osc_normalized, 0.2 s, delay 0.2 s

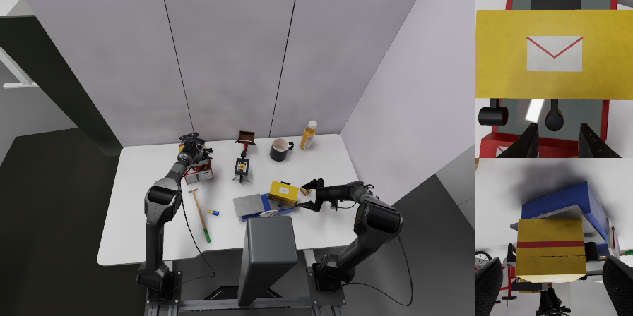R 298 -269 108, 26 69 -68, -93 36 1, 82. L 501 193 120, 32 11 -94, 32 -95 0, 31. Camera -127 34 1072, 55 -3 -84, -5 -100 0

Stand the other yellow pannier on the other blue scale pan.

[0.000, 0.000, 0.000, 0.000, 0.000, 0.000, -0.65, 0.011, 0.004, -0.061, 0.000, 0.000, 0.000, 0.39]
